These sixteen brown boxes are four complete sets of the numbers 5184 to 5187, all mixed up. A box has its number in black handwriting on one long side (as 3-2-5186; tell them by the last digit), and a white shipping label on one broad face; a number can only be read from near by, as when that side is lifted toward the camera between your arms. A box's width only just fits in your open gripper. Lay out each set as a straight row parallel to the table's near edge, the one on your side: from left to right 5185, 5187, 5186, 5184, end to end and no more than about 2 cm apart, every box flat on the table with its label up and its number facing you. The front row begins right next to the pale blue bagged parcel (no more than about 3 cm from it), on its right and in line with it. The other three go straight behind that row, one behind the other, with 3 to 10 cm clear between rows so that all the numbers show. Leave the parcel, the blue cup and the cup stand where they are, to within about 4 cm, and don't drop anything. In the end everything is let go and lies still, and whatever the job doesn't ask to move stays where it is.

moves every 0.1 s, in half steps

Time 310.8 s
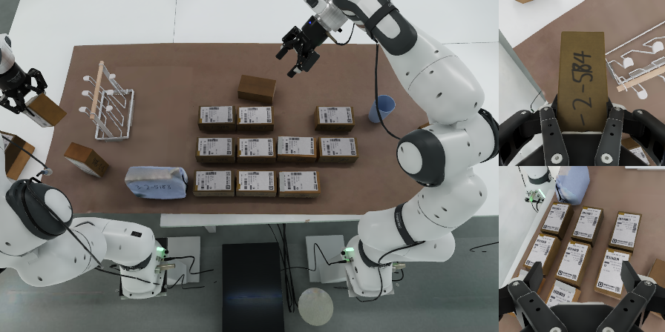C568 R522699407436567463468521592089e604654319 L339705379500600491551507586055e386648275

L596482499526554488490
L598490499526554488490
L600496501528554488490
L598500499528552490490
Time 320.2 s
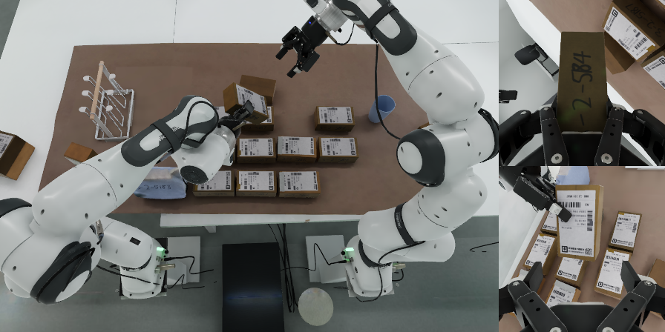C568 R522699407436567463468521592089e604654319 L494721389532544584432572489055e400648267

L496500504506502506490
L494500504506502506490
L494502504506502506490
L494502502506500504490
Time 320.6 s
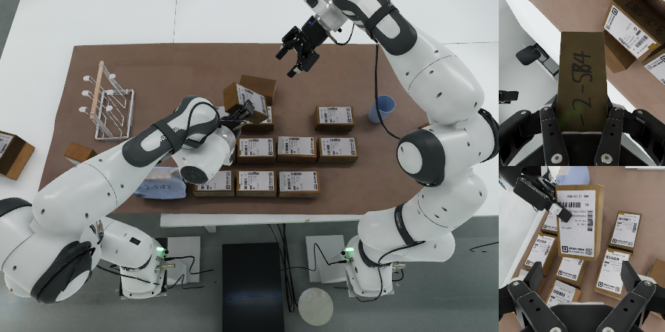C568 R522699407436567463468521592089e604654319 L494720389532543584430571491055e400648267

L496502502
hold
hold
hold
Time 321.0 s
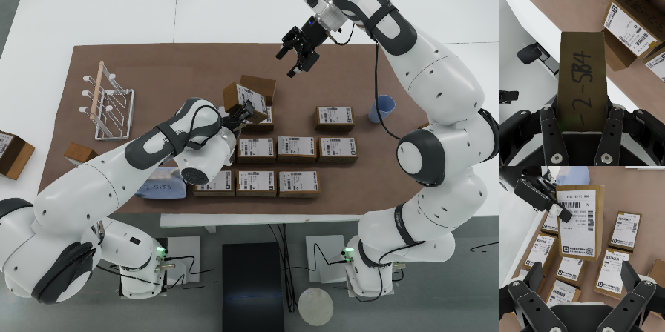C568 R522699407436567463468521592089e604654319 L494721390532542585430571492055e400648266

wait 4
R490506490
R478512480
R466528468502502500500
R455544459
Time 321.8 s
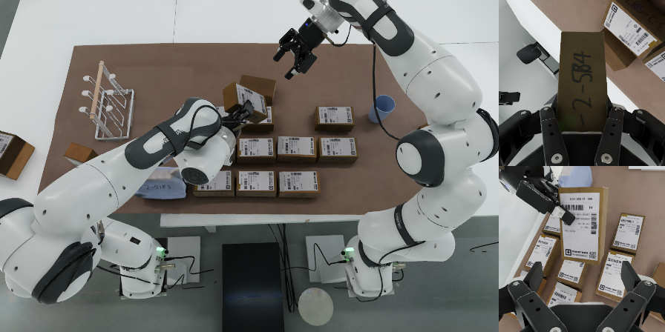C568 R519700405437567461467522592089e603654319 L494721390532542585430571491055e400648266

R447560455504506502500
R447562453504508502500
R459548458506508504500
R468540466506508506500
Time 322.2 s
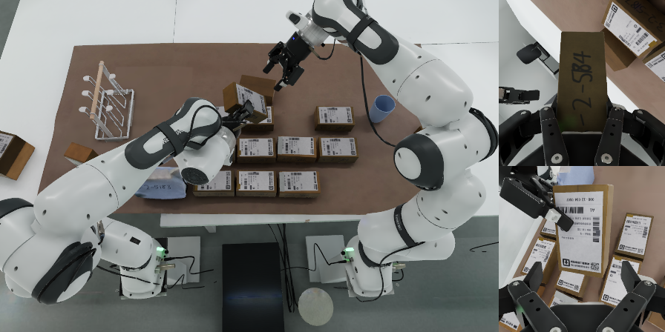C568 R512709401438568461467523592089e602653318 L494721390532542585430571491055e400648266

R474534474506508506500
R478534480508506508500
R482526484508506508500
R482522486508504508500
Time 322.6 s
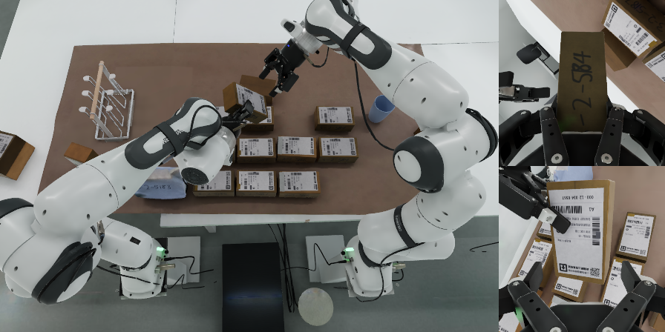C568 R509714399438568461468523592089e601653317 L494721390532542585430571491055e400648266

R482518488506504508500
R482516488506504508500
R480516490506504508500
R484512490506504508500
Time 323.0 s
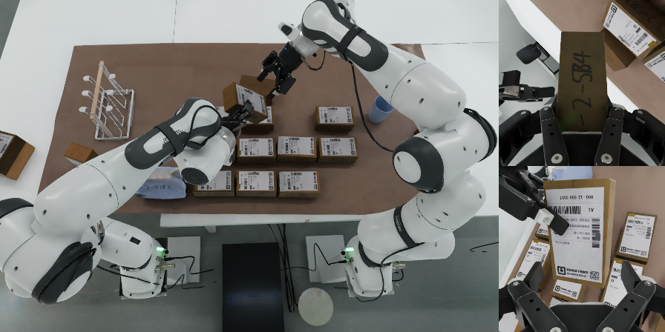C568 R507715398438569462468523592089e600653317 L494721390532542585430571491055e400648266

R482512492506504508500
R482514492506504508500
R484514494506504508500
R486512494504504508500
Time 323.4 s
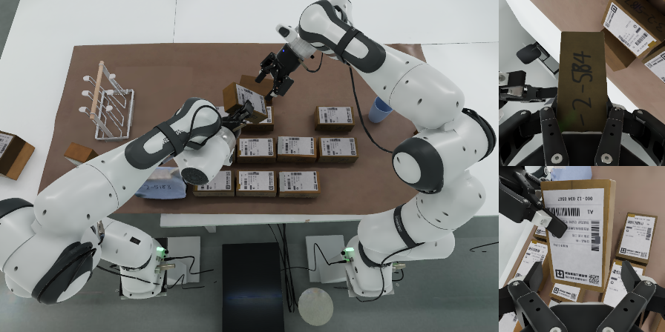C568 R506717398438569462468522592089e600653317 L494721390532542585430571491055e400648266

R490508496504504508500
R492506496504504508500
R492504498504504508500
R492504498504504508500
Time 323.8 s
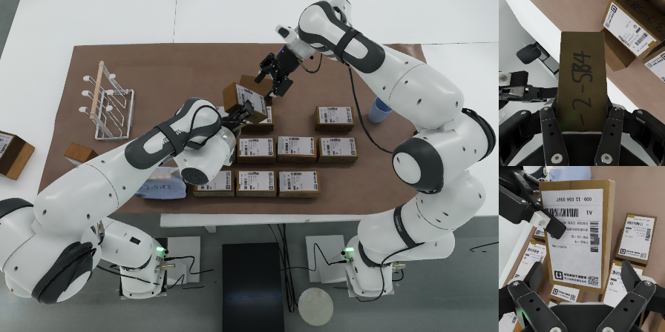C568 R505717398437568463469522592089e600653317 L494721390532542585430571491055e400648266

R494504496504504508500
R500502494504502506500
R506500494
R508496494
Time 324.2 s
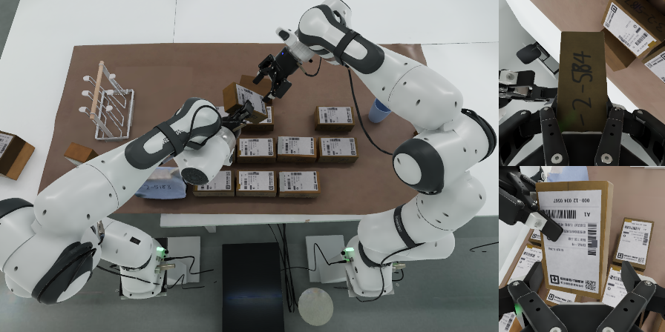C568 R504718398435567464469520593089e600652316 L494721390532542585430571491055e400648266

R506494494
R502494496
hold
hold
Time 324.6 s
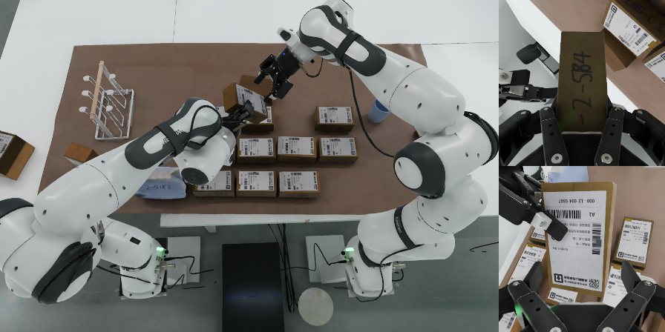C568 R505717397435568465469519593089e600652314 L494721390532542585430571491055e400648266

hold
R498502504
hold
hold
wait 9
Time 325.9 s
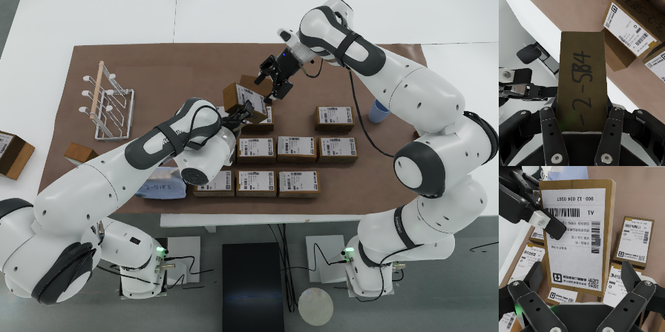C568 R505718397435567465469519593089e600652314 L494721389532542585430571491055e400648266

R498496502
R498496502
R498496502
hold
hold
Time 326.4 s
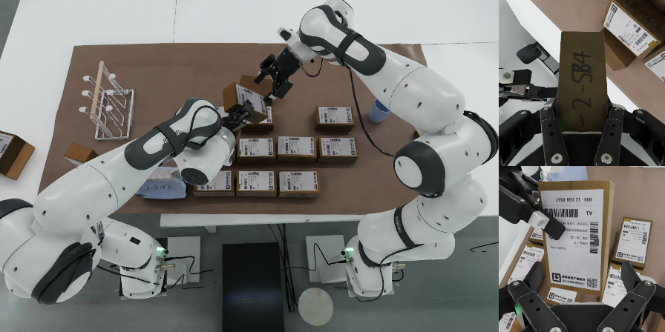C568 R505717398435567465469519593089e600652314 L494721389532542585430571491055e400648266

R488512496
R478524496
R470532494
R468536494
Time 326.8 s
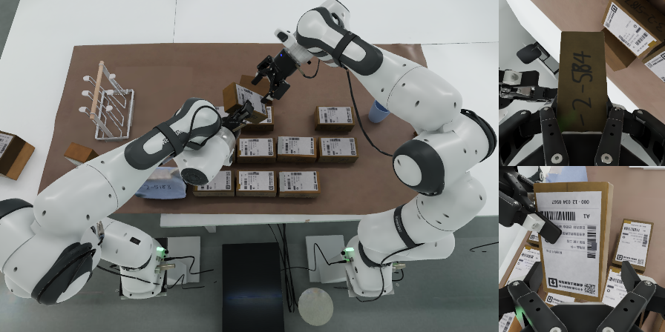C568 R502719397434567464469519593089e600652316 L494721389532542585430571491055e400648266

R476532490
R486526486
R496520474
R504514464
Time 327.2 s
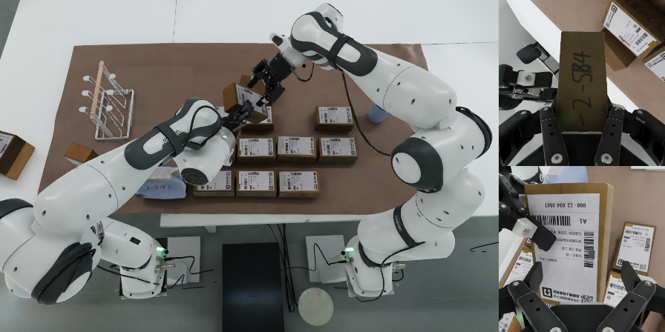C568 R499722396434566463468520593089e599653317 L494721389532542585430571491055e400648266

R507512456
R511510450504502496500
R515508450506504494500
R517508450508506494500
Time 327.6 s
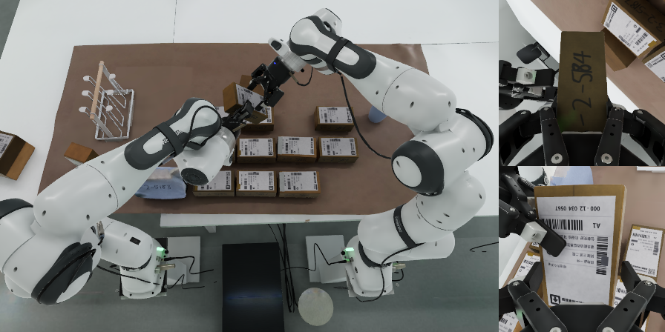C568 R498723392434564462467521592089e599652315 L494721389532542585430571491055e400648266

R515508456514512494500
R516512462516514496500
R514514468522520496500
R512518470524522496500
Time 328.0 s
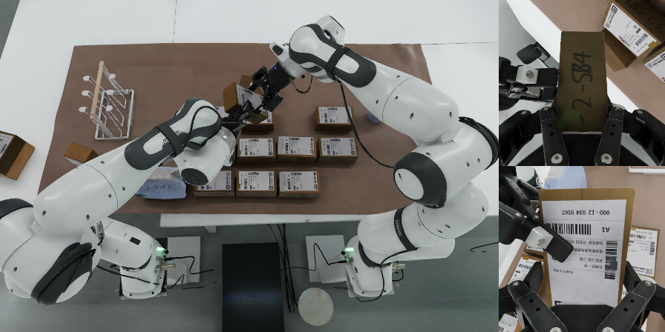C568 R497723391431565470473515595089e598650308 L494721389532542585430571492055e400648266

R510520474526524494500
R510520478526524494500
R510520484522520494500
R512518488518516494500
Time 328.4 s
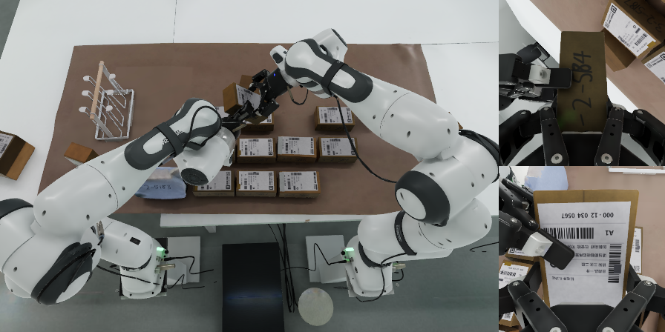C568 R495725391428568484483506598089e596648300 L494721389532542585430571491055e400648266

R512516494516512496500
R514514494512508496500
R514510498510508496500
R514506502510506496500
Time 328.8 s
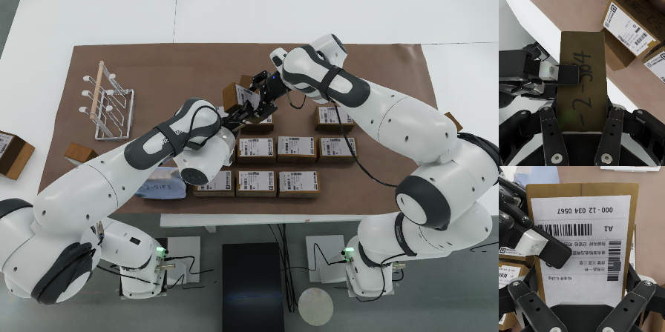C568 R494726392428569489487502599089e596648298 L493721390532542585430571491055e400648266

R514504502510506496500
R512504498508506496500
R514504496506504496500
R514504496506504496500 L504500498
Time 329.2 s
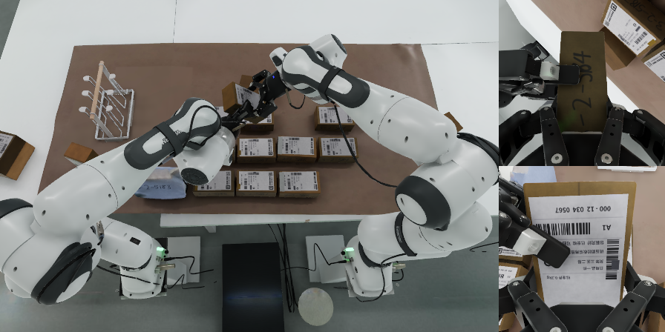C568 R494726393428569490488501599089e596648298 L493721390531542585430571491055e400648266

R514504494506504496500 L504500498
R514504494506504496500 L504500498
R514504494506504498500 L504500498
R514502494504502498500 L504500498
R510500494 L504500498
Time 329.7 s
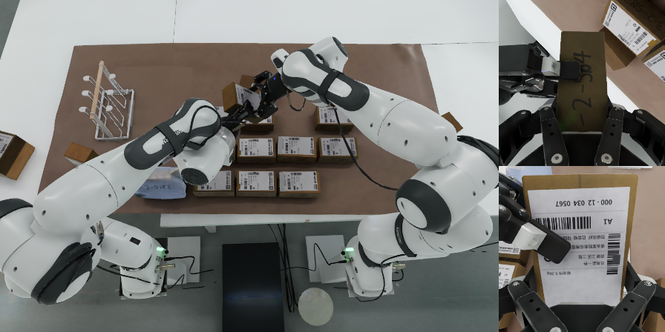C568 R495727393429570493489499599089e596647296 L493721390531542585430571491055e400648266

R506496494 L504500498
R504496498
R502496500
hold
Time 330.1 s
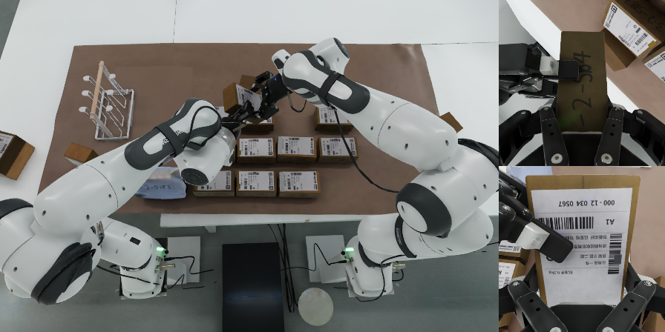C568 R496727392429570494490498599089e595647294 L494721389532542585430571492055e400648266

hold
hold
R498500496
R496500496
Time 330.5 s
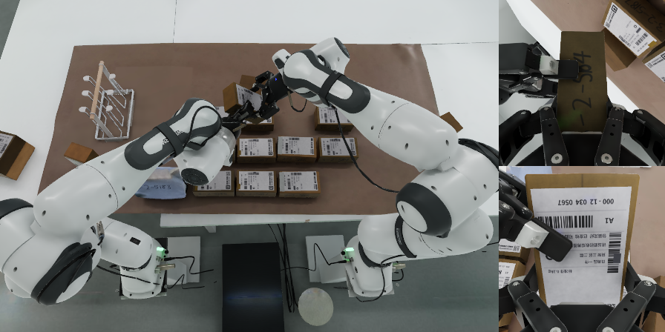C568 R496727392429570494490498599089e596647294 L494721389532542585430571492055e400648266

hold
hold
hold
hold
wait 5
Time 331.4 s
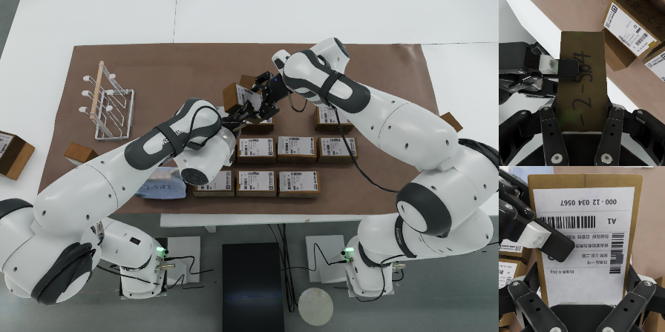C568 R496727392429570493489499599089e596647294 L494721389532542585430571492055e400648266

R498500502500500500460
R496500502500500500460
R496500502500500500460
R496500500500500500460
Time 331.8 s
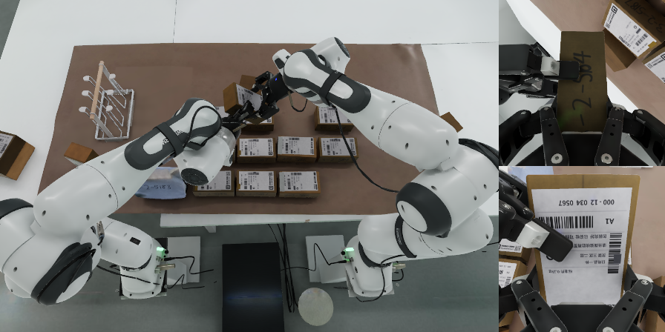C568 R496727392429570493489499599085e596647294 L494721389532542585430571492055e400648266

R496500500500500500460
R496500500500500500460
R496500500
R496500500
R496500500
R496500500
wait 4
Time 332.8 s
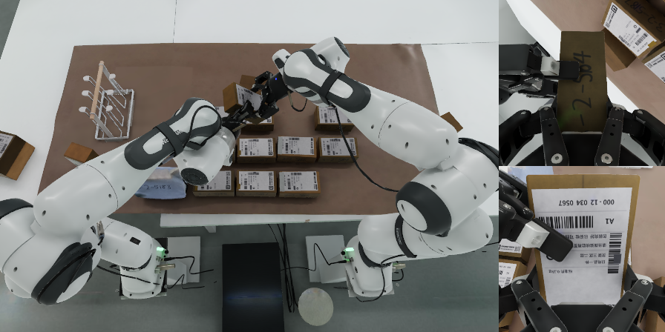C568 R496727392429570493489499599085e596647295 L494721389532542585430571491055e400648266

L500500500500500502533
L500500500500500502533
L496496492500500502533
L494494484500500502526
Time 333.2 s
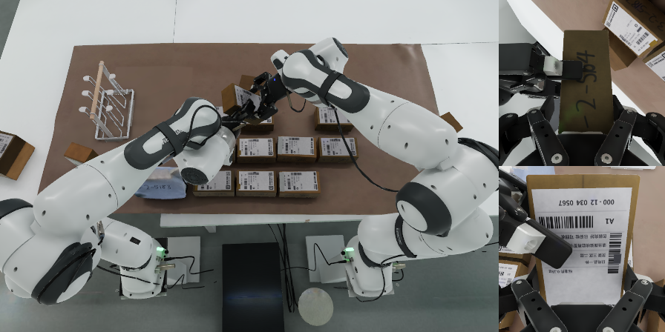C568 R495727391429570492488499599085e596647295 L494720390532541585430571492081e400648266

R512496508 L488488468500500502514
R522490512 L481482452
R538490520500504496490 L465478440494502502500
R556490525500504492490 L449478435492502504500
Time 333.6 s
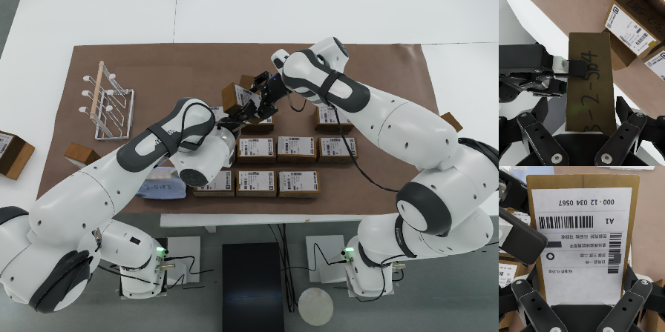C568 R496726392429570493489499599085e596647295 L493717386532543584430570491088e398649262

R578496533500504486490 L427478447484500506500
R596504537500502480490 L410482459478500508500
R586504529500502482490 L424492467480502506500
R588512529498502480490 L424506475474502508500
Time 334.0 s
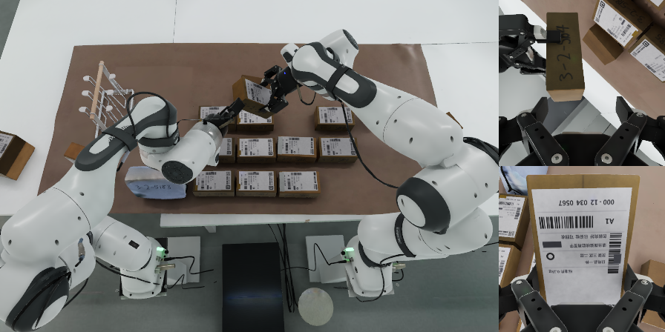C568 R505727398432573495490498599085e597647296 L483712384529550581428567485088e387652255

R588520531496502478490 L426516483470502510500
R594526537496504474490 L424518489466502512500
R599530543496504474490 L422516493462504512500
R599534547496504474490 L422516495462506512500
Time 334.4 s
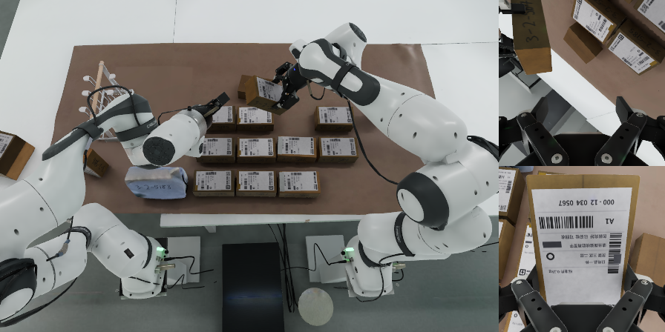C568 R517731403440580496491498600085e598647297 L471711386525563573424560474088e372654259

R597536549494504474490 L424512497460506512500
R574526535494504480490 L450510491470506510500
R572526535494504480490 L454508493470506510500
R578528537496504478490 L452510495468506510500
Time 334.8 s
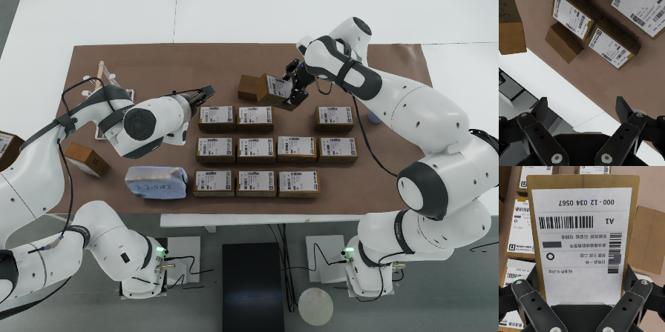C568 R527735410447585497492499600085e599648302 L460711388521574564422552466088e363657263

R591532543496504474490 L442510499462508512500
R574522533496504480490 L458510497470508508500
R576524535494504480490 L458508497468508508500
R582526537496504478490 L456510495466508508500
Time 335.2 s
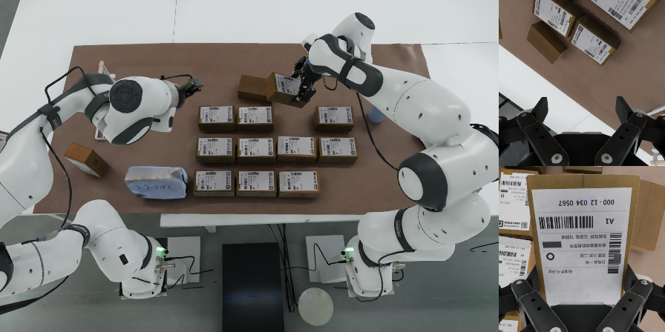C568 R536739415454589497492499600085e601649306 L450710391516583554419542459088e360658266

R595532543496506474490 L446510497462508510500
R576524533496506480490 L464508496470510506500
R576524535496506480490 L464508500468510506500
R582526537496506478490 L462512502464508508500
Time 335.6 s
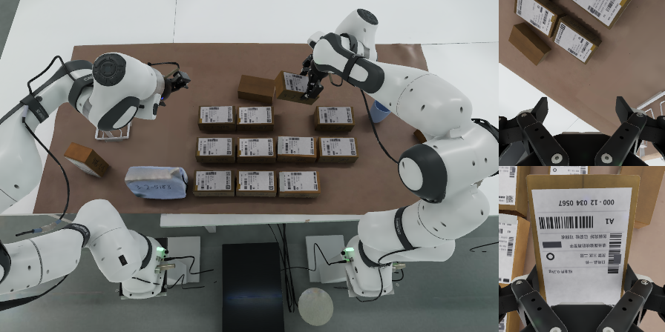C568 R545743421462592498494499600085e602650310 L440709392513590542418534454088e358658269

R595530543496506474490 L454512509460508510500
R576524533496504480490 L472512510468508508500
R578526535496504480490 L474512516466508510500
R584528537496506478490 L470514516464508512500
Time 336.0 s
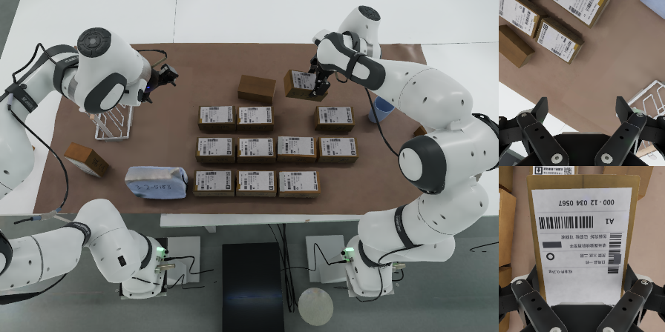C568 R554747426469595499495500600085e604652315 L430708394510595530417524450088e359657272

R594530541496506474490 L460512518460508514500
R576522531496506478490 L476510516468508510500
R578522533496506478490 L480508516470508508500
R584524537498506476490 L484508512470508508500
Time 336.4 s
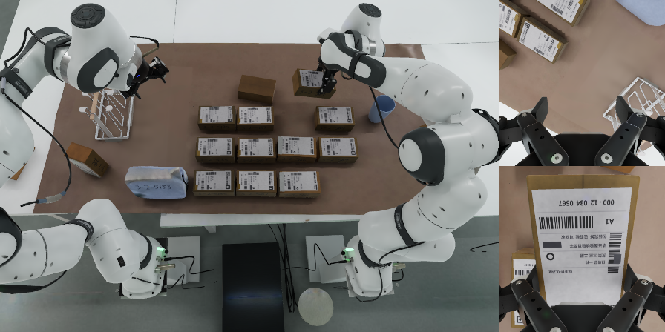C568 R563752432477597499496500600085e606654320 L422708396505598517416513448088e364654278

R597528543498506474490 L476508512468508508500
R578522531498506478490 L488508510474506506500
R574526531498506480490 L494508510478506506500
R570526529498506480490 L502510508480508506500
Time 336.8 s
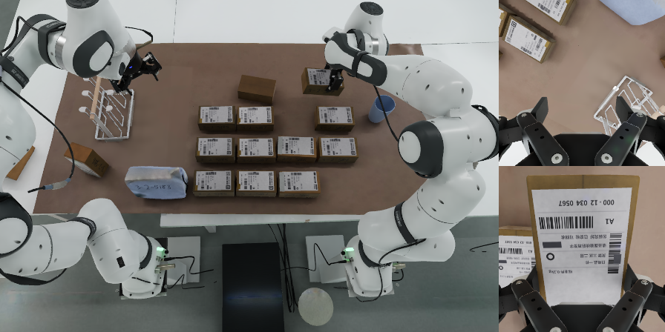C568 R573756437485599500497500600085e608656324 L416707398501600508416506447088e368652282

R572524529498506478490 L504510504480508504500
R564520525498506480490 L508510504482508502500
R556518523498506482490 L512510502486506502500
R548516519498504484490 L518510500488508500500
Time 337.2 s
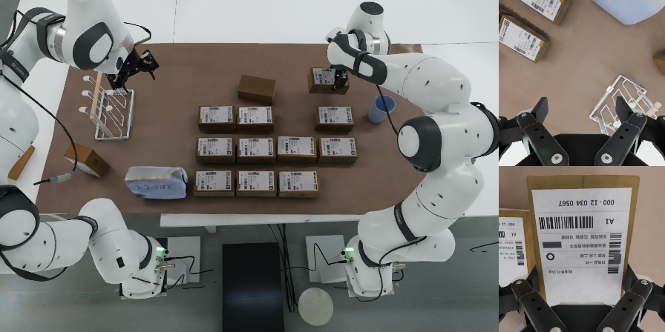C568 R579759441490600500499500600085e609658328 L413707399500600504416502447088e370651285

R544512515498504484490 L522512496490508500500
R542510511498504486490 L524512496490508498500
R540508510498504486490 L524512494490508498500
R538506508498504486490 L524512494490508498500
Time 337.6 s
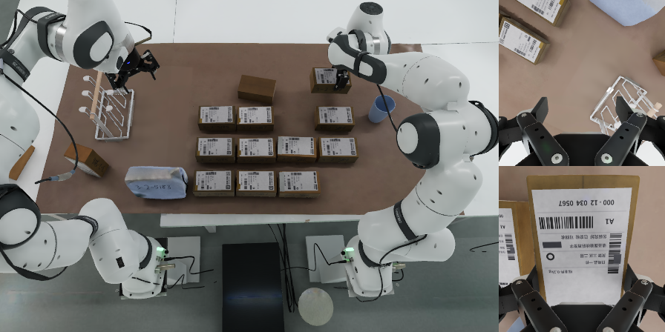C568 R582761443493600500499500600085e609660330 L414707399500600502415501448088e371651286

R536506506498504486490 L520512498492506500500
R534508506500504486490 L512508502
R532510504500504488490 L506504502
R530506504500504488490
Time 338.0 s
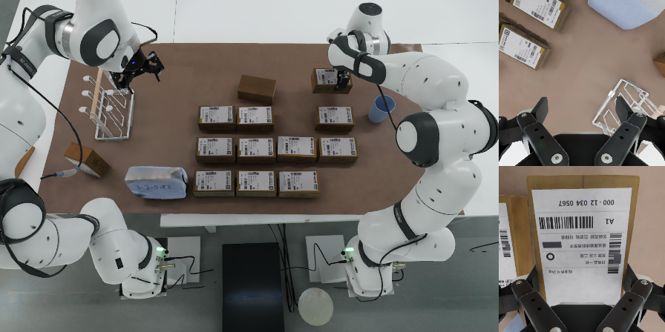C568 R583763443494600500499500600085e609660331 L416709399500600499414499450088e373650288

R528502504500504490490
R526500504500504490490 L496498498
R526498504500504490490 L498498496
R524498504500504490490 L498500496
